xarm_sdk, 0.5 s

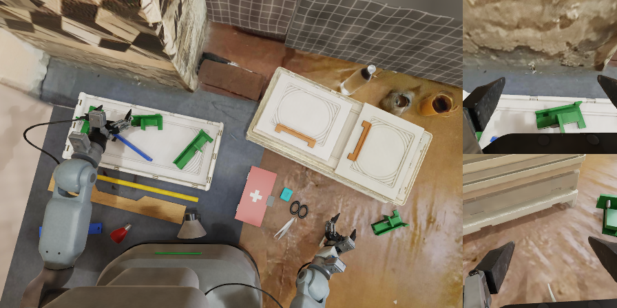R 124 -632 105, 59 -62 -51, -73 -69 0, 85. L 548 219 253, 82 -10 -57, -14 -99 -3, 101. Camera 303 -199 1137, 9 2 -100, 0 -100 -2
right.set_servo_cartesian([124.3, -631.6, 104.5, -179.6, -59.2, -46.9])
right.set_gripper_position(713)
left.set_servo_cartesian([547.5, 218.7, 253.0, -176.7, -55.5, -10.9])
left.set_gripper_position(850)

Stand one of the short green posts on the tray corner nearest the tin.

right.set_servo_cartesian([85.5, -696.7, 72.9, -179.4, -59.8, -59.6])
right.set_gripper_position(709)
